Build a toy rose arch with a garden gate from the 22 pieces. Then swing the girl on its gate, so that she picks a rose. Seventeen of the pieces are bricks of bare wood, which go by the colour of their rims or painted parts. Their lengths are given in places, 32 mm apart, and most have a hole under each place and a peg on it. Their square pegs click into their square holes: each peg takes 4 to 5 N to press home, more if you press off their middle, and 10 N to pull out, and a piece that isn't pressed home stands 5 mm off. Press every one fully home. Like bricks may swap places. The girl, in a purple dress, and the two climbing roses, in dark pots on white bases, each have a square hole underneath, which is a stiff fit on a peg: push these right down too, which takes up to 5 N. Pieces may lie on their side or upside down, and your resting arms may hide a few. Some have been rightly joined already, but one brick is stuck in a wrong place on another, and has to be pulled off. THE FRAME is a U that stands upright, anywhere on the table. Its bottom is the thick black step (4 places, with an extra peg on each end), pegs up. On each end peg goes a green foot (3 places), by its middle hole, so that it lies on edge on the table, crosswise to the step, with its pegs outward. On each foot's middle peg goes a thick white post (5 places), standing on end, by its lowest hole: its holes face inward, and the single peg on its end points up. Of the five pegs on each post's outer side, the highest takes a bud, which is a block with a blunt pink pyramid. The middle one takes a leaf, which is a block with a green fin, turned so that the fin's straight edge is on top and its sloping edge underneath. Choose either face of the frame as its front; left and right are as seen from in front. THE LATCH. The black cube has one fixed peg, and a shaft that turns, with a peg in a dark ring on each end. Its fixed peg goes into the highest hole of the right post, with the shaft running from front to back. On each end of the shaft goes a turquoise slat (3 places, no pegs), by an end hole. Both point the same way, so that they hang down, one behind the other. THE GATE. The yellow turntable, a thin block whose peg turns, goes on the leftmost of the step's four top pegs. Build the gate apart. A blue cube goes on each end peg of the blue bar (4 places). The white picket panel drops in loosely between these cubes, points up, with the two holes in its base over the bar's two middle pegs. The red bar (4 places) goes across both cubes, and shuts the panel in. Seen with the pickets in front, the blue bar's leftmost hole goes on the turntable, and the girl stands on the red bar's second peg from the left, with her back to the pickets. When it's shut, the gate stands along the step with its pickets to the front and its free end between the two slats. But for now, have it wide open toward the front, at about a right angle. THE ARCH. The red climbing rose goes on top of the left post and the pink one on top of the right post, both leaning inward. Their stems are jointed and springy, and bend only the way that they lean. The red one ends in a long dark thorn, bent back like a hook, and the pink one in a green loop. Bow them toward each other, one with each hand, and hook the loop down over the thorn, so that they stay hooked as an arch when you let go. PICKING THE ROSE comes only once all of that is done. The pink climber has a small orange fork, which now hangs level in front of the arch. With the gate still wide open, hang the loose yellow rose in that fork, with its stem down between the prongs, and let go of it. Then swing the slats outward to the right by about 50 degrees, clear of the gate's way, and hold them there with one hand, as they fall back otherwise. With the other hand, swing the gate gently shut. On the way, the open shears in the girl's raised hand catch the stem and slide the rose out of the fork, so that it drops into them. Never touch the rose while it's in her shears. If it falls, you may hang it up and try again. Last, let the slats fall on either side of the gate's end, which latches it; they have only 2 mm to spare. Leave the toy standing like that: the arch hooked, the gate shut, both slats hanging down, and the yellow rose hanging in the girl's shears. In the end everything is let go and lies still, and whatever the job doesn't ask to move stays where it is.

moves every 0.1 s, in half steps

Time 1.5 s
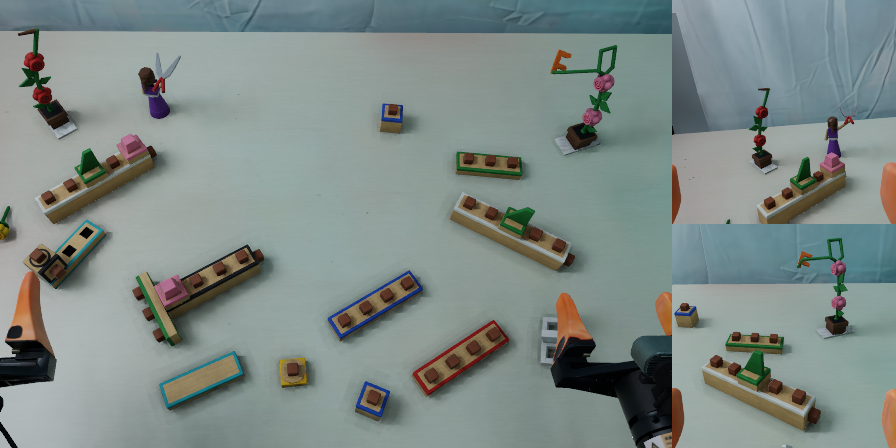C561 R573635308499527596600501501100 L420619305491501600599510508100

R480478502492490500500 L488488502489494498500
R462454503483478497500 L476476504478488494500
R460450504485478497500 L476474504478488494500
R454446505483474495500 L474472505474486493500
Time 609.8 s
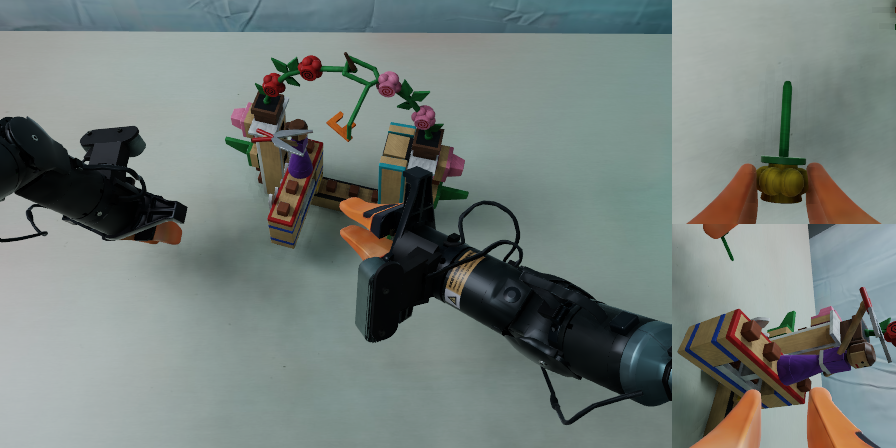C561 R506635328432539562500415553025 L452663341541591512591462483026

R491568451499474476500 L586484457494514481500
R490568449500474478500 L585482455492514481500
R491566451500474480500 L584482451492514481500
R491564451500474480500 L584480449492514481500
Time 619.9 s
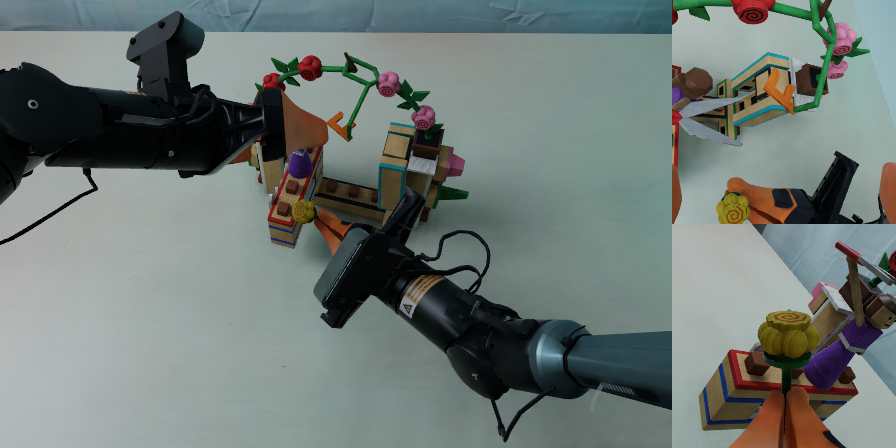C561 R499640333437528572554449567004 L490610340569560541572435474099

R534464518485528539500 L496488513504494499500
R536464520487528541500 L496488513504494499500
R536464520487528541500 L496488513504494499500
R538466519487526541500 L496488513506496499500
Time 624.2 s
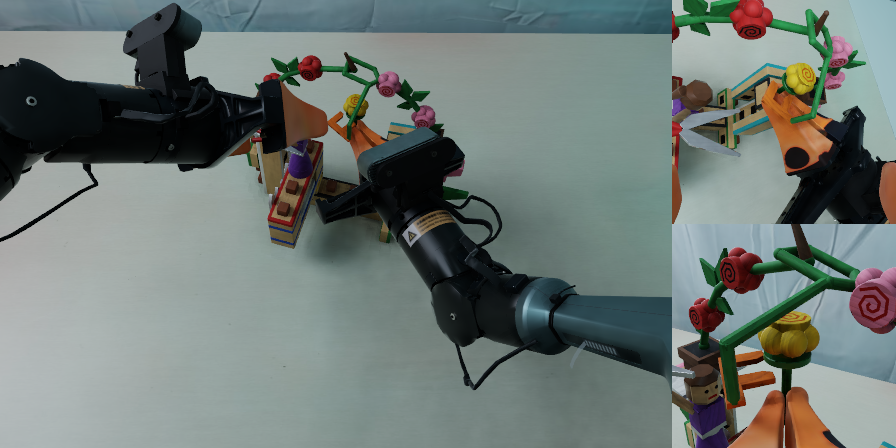C561 R507625353456512589589499545004 L489608342568559543572435475099

R493500503
hold
hold
hold
hold
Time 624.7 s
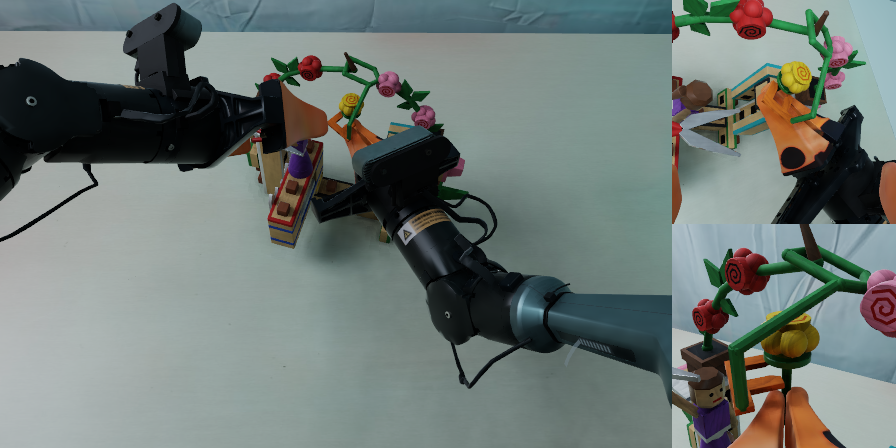C561 R507625353456512589589499545004 L489608342568559543572435475099

R502502498
R504504497
R499504496
R497504493
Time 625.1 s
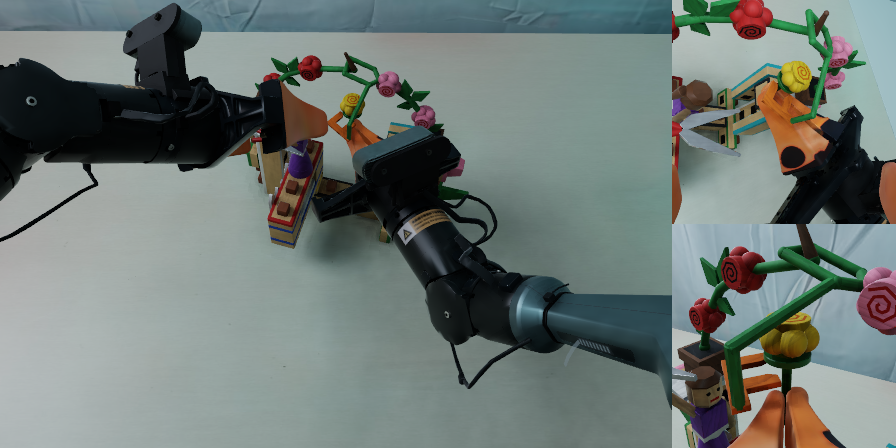C561 R507625353456512589590499544004 L489608342568559543572435475099

R494504491
R494502489
R496502491
R499502492
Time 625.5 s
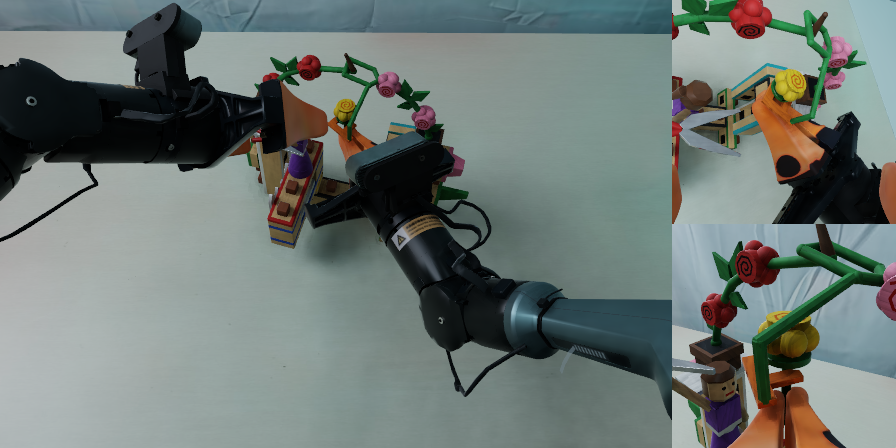C561 R505626352456513589589499545004 L489608342568559543572435475099

R499504494
R501504496
R504504497
R504504497
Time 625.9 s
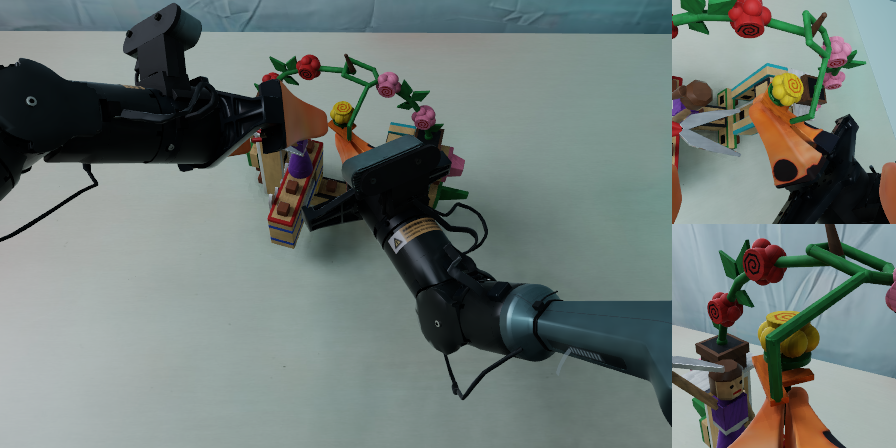C561 R504626351456512589589499545004 L489608342568559543572435475099

R504502497
R504502497
R506502497
R506502497
R504502497
R504502497
R504502497
R506502497
R506502497
R504504497
R504504497
R504504497
R504504497
R504504497
R506504499
R506504499
R504504497
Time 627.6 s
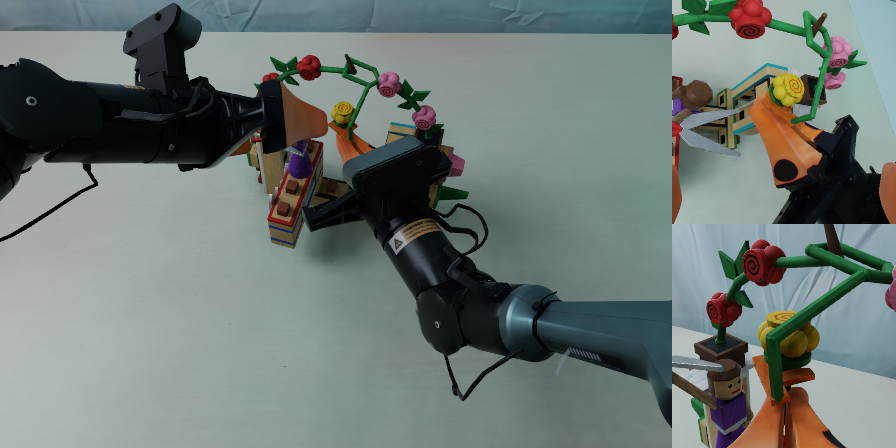C561 R505626351456512589590499544004 L489608342568559543572435475099

hold
hold
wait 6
R502500500
R504502497
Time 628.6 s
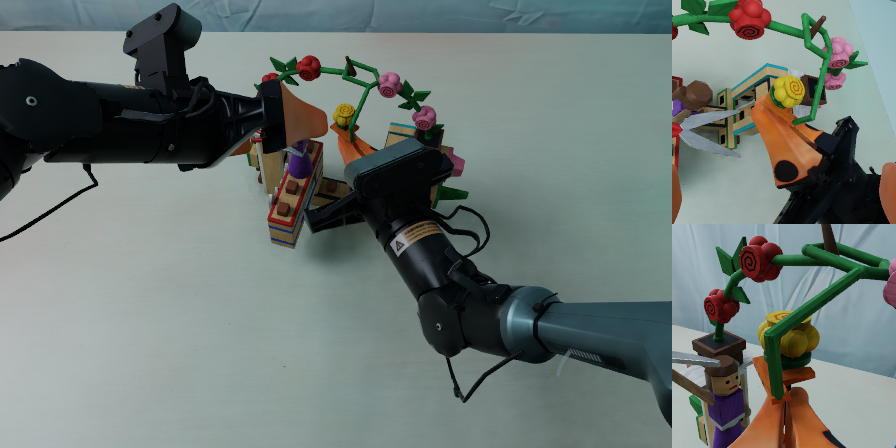C561 R505627351456512589590499544004 L489608342568559543572435475099

R502502498
R500502498
hold
hold
